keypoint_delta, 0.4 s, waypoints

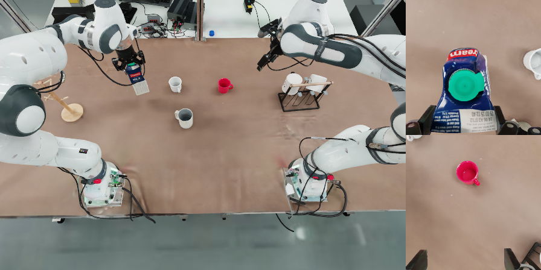R 300 776 709, -19 98 9, 74 8 67, 85. L -328 828 716, -1 100 3, 92 0 38, 66. Camera 1127, 1 91 41, 100 -1 0

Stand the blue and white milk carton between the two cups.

R499500502496499497503501503 L674507561508500491497499495
